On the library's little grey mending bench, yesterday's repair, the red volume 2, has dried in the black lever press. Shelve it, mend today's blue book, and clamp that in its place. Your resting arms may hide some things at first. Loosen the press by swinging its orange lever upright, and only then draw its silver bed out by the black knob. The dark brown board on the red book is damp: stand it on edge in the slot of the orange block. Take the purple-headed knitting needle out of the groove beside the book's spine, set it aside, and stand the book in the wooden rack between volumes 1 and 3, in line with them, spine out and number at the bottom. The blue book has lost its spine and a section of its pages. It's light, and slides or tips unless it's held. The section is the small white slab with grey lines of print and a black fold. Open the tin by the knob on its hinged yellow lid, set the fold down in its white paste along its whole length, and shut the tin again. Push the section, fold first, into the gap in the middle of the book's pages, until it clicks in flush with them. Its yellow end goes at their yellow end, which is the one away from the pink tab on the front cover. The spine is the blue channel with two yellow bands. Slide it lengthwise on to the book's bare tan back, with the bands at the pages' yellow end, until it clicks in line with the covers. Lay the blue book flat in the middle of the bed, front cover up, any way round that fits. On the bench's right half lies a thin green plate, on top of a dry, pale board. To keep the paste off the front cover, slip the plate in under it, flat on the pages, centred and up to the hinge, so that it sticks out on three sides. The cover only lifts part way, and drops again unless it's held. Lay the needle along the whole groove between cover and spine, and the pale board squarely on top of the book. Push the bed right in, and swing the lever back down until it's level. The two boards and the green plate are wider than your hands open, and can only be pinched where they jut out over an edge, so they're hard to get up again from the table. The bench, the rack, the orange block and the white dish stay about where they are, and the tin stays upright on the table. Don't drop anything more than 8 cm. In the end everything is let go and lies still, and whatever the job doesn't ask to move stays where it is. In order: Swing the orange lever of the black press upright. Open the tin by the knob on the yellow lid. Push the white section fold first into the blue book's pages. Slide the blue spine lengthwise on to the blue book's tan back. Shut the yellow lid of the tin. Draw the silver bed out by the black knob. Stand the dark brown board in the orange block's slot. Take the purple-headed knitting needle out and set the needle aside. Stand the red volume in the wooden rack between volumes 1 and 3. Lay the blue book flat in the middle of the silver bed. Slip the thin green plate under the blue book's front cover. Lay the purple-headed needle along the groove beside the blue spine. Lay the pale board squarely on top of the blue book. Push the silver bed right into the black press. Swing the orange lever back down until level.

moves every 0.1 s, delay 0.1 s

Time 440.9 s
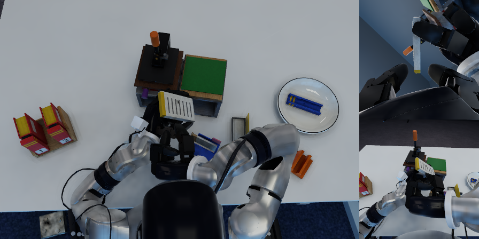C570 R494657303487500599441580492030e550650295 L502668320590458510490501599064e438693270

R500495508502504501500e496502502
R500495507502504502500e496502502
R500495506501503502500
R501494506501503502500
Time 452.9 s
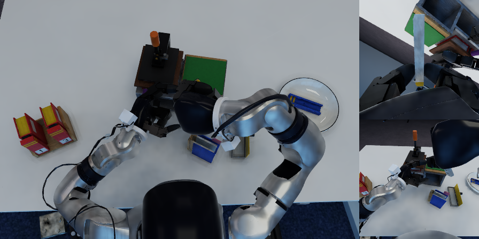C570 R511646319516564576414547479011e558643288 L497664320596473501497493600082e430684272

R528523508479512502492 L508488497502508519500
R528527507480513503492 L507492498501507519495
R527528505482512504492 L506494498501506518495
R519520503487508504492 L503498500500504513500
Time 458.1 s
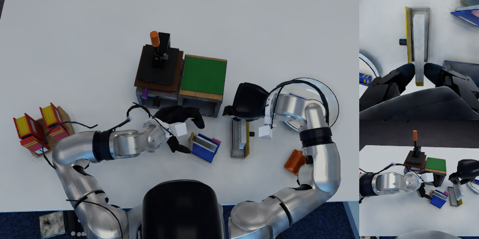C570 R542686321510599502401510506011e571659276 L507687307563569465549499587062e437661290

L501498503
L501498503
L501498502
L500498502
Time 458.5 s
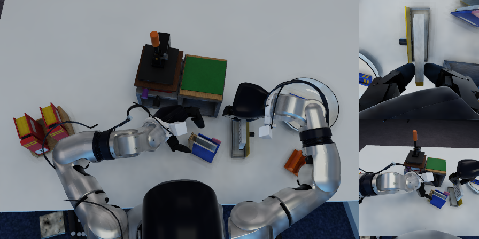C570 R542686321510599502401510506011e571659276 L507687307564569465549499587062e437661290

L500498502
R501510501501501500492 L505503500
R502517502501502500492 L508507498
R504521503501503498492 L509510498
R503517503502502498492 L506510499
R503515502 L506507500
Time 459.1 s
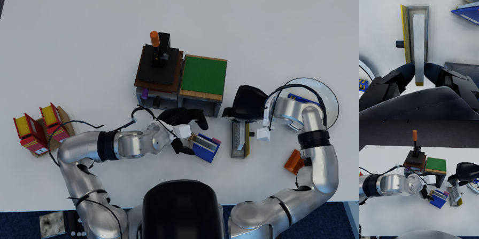C570 R542691321508600503401508508011e571662276 L510689306564568465549499587062e439663291

R502513501 L504506500
R502511500 L503505500
R502510500 L503505500
R502510500 L504504500501499500500
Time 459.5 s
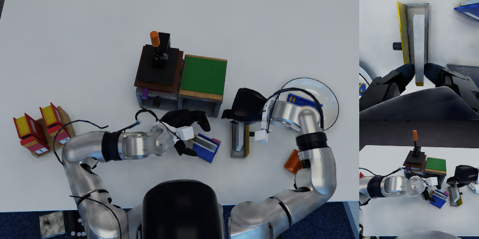C570 R543695322508600504401508509011e571664275 L511690306564568465549499587062e441665292

R501508500 L503504501
R502507500 L501503501
R502507500 L500502501
R502506499
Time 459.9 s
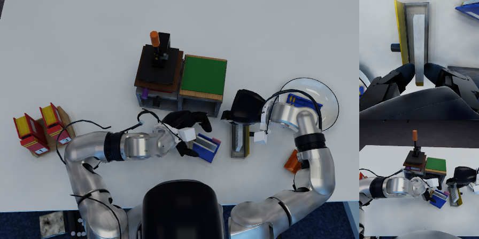C570 R542697322508600504401508509011e571665275 L512691306564568466548498588062e442665292

R502505499
R502505498
R502504498
R502504498
R502504498
R502504498
R502504498
R502504498
R502504498
R502504498
R502504498
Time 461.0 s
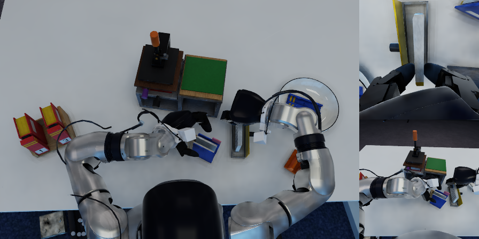C570 R542697322508600505401507509011e571665275 L512692306564569466548498588062e442666292

R503504499
R502500499 L499501499
R502496498 L499501497
R502490498 L499501497
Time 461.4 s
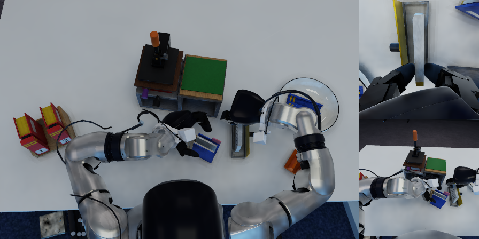C570 R543697322509599505401509509011e571665275 L512692306565569467548498588062e442666292

R500483499 L499500497
R498479500 L500500498499501500460
R498481499 L500500499499501500460
R499484499 L500499499499501500460
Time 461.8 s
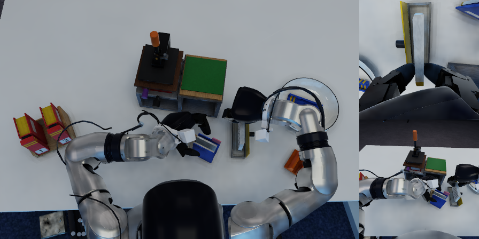C570 R543692322511599504401511509011e571662275 L512692305564569466548498588043e442666292

R499489500 L500499500500500500467
R499490500 L500499500500500500472
R500491500 L500499500500500500472
R500489500 L500499500500500500472
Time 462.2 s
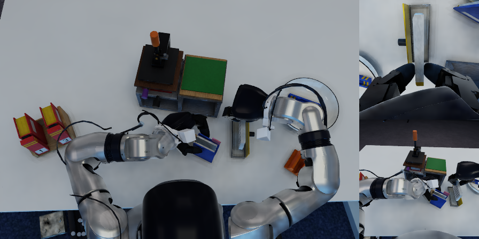C570 R543689321511599504401510508011e571661275 L512692305564569466548499588032e442666292

R500489500
R500489500
R500491500
R500494500
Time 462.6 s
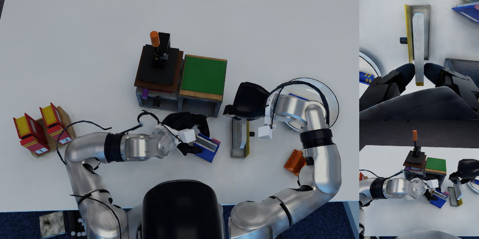C570 R543686321511599504401511508011e571659276 L512692305564569466548499588032e442666292

R500496501
R500497501
R500497501
R499498500
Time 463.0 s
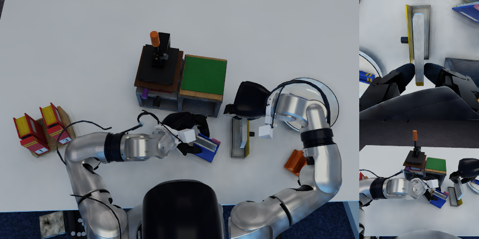C570 R543685321511599504401511508011e571659276 L512692305564569466548499588032e442666292

R499498500
R499498501
R500498501
R500498501
R499498501
R499498501
R499498501
R499498501
R499498501
R499498501
R499499500 L500496500
R500500499500500500492 L500493500
L499488500
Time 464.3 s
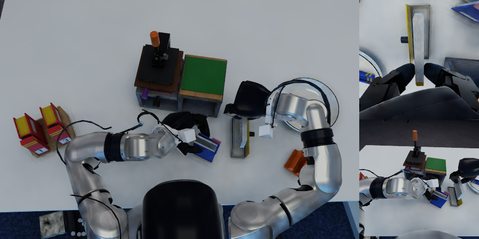C570 R543685321511599504401510509011e571659276 L512691305564569466548498588032e442665292

L499486500
L496475502507499500490
L493467505514497499490
L494475504512498499490
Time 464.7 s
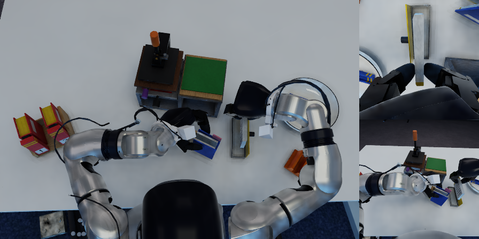C570 R543685321511599504401510509011e571658276 L511684306565570470547494588032e442662293

R499490501501501507492 L493479504513498497490
R497479502502502514492 L492477506516498495490
R496474503504503520492 L490472508520498493490
R496473504505503523492 L492471509521498491490
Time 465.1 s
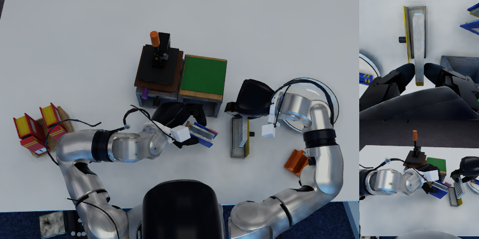C570 R542682321502600504401501510011e571658275 L508675308567572484545477586032e439658292

R496476504505503523492 L492474509521498490490
R496477503504503523492 L492477508521498489490
R496478503504503523492 L492479509520498488490
R496478503505503523492 L492480509520498487490
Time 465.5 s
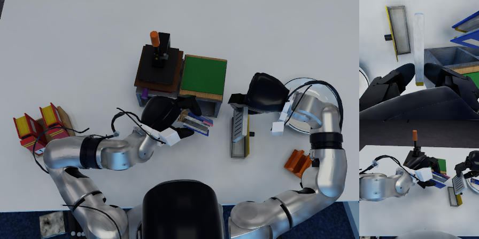C570 R541675322475597508404474513011e572659274 L505666311575566504539452579032e433657288

R495478503505503523492 L492482508520498487490
R494479503505503523492 L492485507519498487490
R494478504505504523492 L492486506519497487490
R494479504505503523492 L492487506519497486490
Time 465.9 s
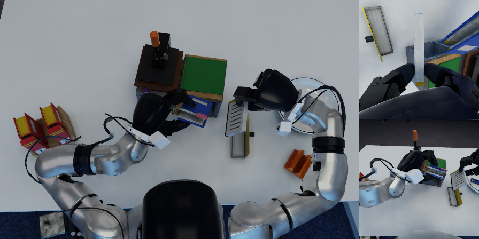C570 R539670323451586512416449517011e573661272 L502660315584551520527430566032e429661283

R492479503505502523492 L492489506519496486490
R492479503505503524492 L491491507518495487490
R492478503505503523492 L489492508518494488490
R492478503505503523492 L489493507518494488490
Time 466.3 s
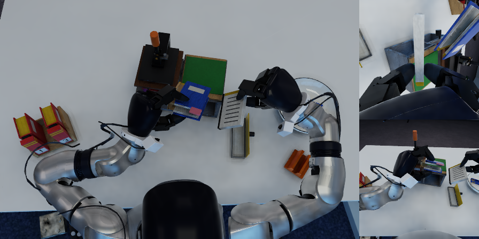C570 R536665324430569517433428518011e573664270 L499656317589532534512414549032e427666280

R491478504505502523492 L489493506519493489490
R491479504505502523492 L489494506520493491490
R490478504505502523492 L489493506518493492490
R490480504505502521492 L490493505516494494490
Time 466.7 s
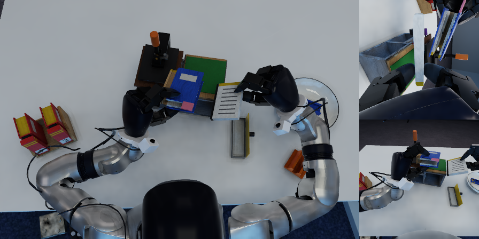C570 R532659326414546522457411517011e573668270 L495652320588512546498404528032e427670279

R492485502504502514492 L494496503510496496490
R493488502503501511492 L496498502507498497490
R492491502503501510492 L498499501504499498490
R492491503503501510492 L498500501503499498490
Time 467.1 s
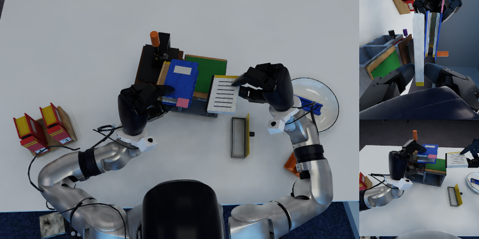C570 R529654327408528526475404515011e571671270 L493649321586501551493401514032e427671279

R493493502503501506492 L498501500
R493496502502500504492 L499501500
R492496501502500503492 L499502500
R491496501502500503492 L499502500
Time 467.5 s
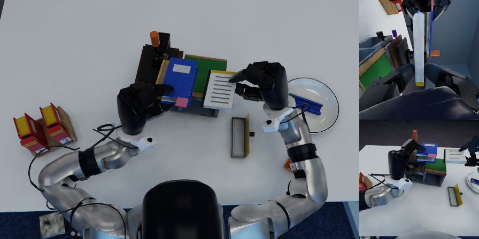C570 R527652328406519527485402515011e570673272 L492649321586499551492401512032e427671279

R490497501502500502492 L499502500
R492498500 L499502500
R495499499 L499502500
R496500499 L499502500
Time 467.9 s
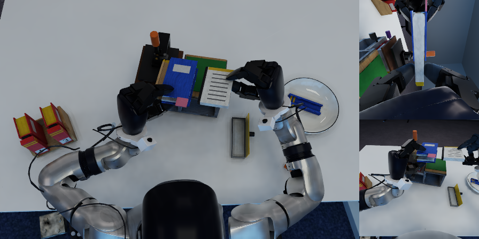C570 R525651329405514528489402514011e569675273 L492649321586499551491401512032e427671279

R497500499 L499502500
R497501499
R497501499
R497501499
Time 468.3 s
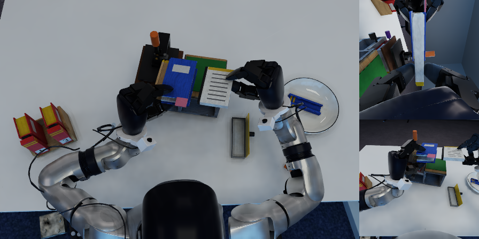C570 R525651329405514528489402514011e569675273 L492649321586499552491401512032e427671279

R497501499
R497501499
R497501499
R498500499
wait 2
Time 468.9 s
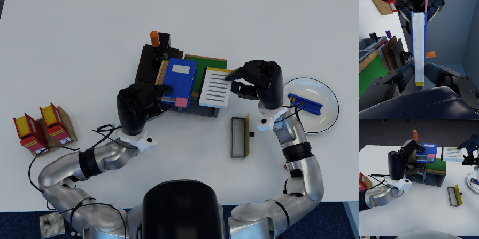C570 R524651329405515528488402513011e569675273 L492649321586499552491401512032e427671278

hold
R496501501
R494502503
R495501503
R495501504499500500492
R495502504
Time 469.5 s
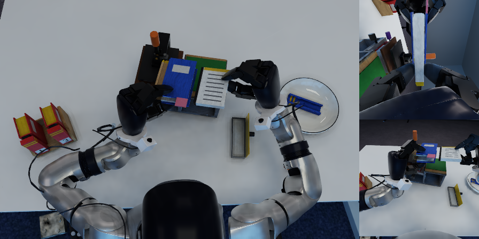C570 R522651329405515527488402513011e568675274 L492649321586499552491401512032e427671278

R495502504
R498502503
hold
hold
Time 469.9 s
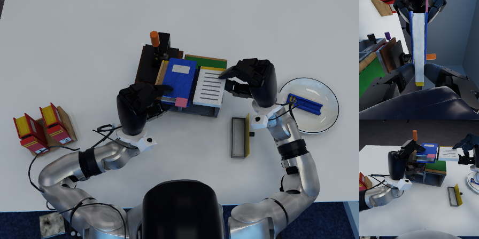C570 R521651330405515526488402513011e567675275 L492649321586499552491401512032e427671278

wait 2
R498501501
R496501501
R492501502
R489501501
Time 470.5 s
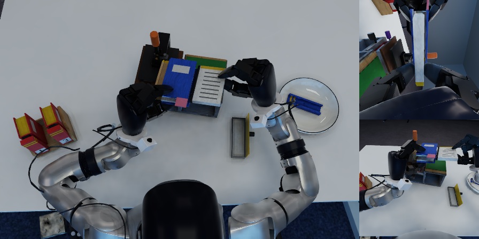C570 R520652331405516527488402514011e567676275 L492649321586499552491401512032e427671278

R486501502
R484501503500499501492
R484502503
R487502502
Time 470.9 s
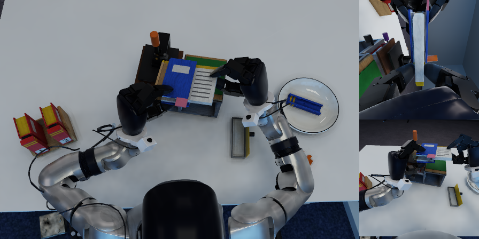C570 R516652332405515526489402514011e565677277 L492649321586499552491401512032e427671278

R489502501
R493500500
R493500500
R492500501
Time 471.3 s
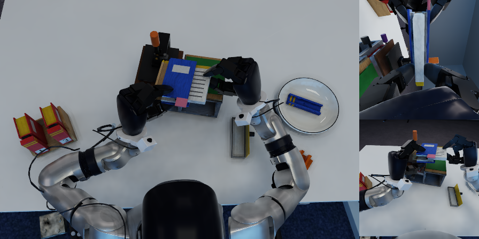C570 R512653332405515526489402514011e563678279 L492649321586499552491401512032e427671278

R491501501
R492501500
R494500500
R495500499
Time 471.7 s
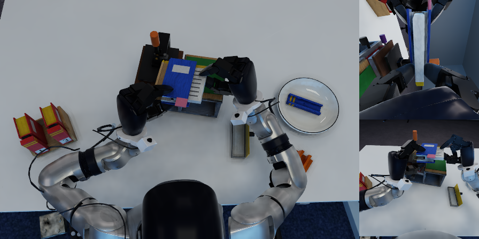C570 R510653333405514526489402514011e562678280 L492649321586499552491401512032e427671278

R497500499
R498500499
R498500499
R498500499
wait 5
R499499499500500500518
R500499499500500500518
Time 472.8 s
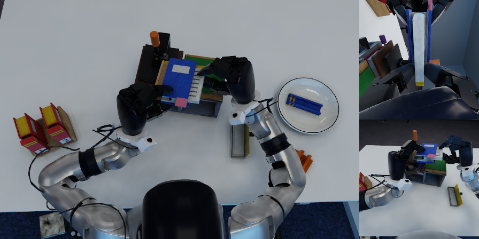C570 R509653333405515526489402514011e562679280 L492649321586499552491401512032e427671278

R500499499500500500515
R500500499500500500510
R500500500500500500507
R500500500500500500506
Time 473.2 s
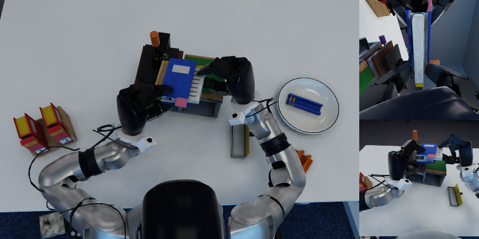C570 R509653333405515526489402514018e562678280 L492649321586499552491401512032e427671278

R501500500500500500506
R501500500500500500505
R512499497500500500505
R524497495500501500505
R515497483499501500479
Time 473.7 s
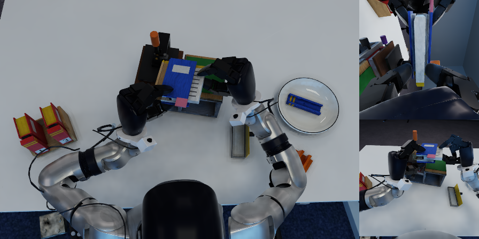C570 R511654332405516526487402513019e563678279 L492649321586499552491401512032e427671278

R500497473499500501479
R492496477500499502488
R496494489
R498496499
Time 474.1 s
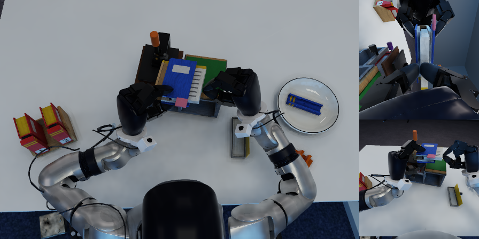C570 R512654325405516526487402514000e567678274 L492649321586499552491401512032e427671278

R496499501
R490500503
R487501503
R485503504
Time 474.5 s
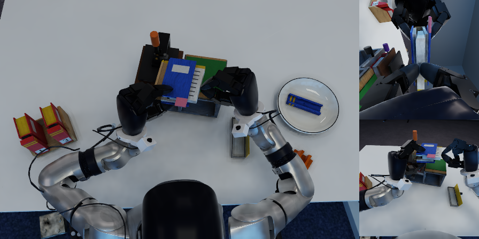C570 R510653326404514526489402514000e565679275 L492649321585499552491401512032e427671278

R484505504
R486504504
R489504503
R492503501
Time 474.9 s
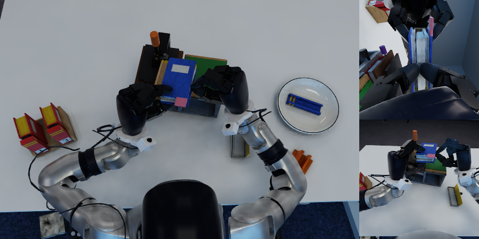C570 R505653327405514526490401514000e563680277 L492649321585499552491401512032e427671278

R493503500
R494503499 L502500499
R495503498 L503500498
R500502497 L503500498
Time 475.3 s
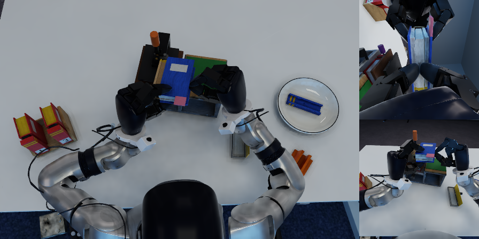C570 R504653328405513528491401514000e562681278 L491649322584499554491401512032e427671278

R505501495 L502500498
R505501495 L502499498
R506500496
R507499497
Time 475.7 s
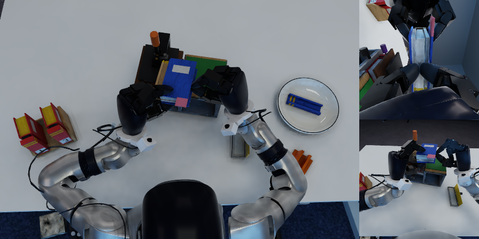C570 R505654327405515527488402513000e563680277 L492650321586499551492401513032e427671278

R509499497
R510499497
R511498497 L499500502
R511498498 L499500501
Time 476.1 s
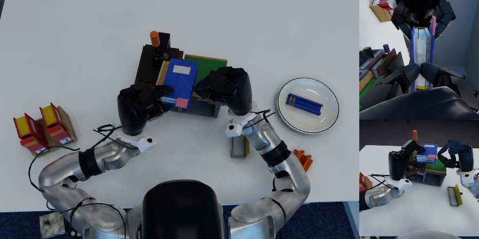C570 R507654326405516526487402514000e564680276 L492649321586499551491401513032e427671278

R508497498
R506498500
R504499501
R503499501
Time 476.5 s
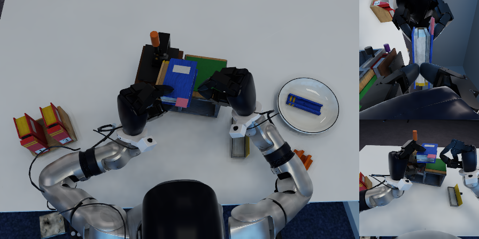C570 R509653325405515526488402513000e565679275 L492649321586499551491401513032e427671279

R503500501
R503500501
R503500501
R503500501
R503500501
R503499501
R502499501
hold
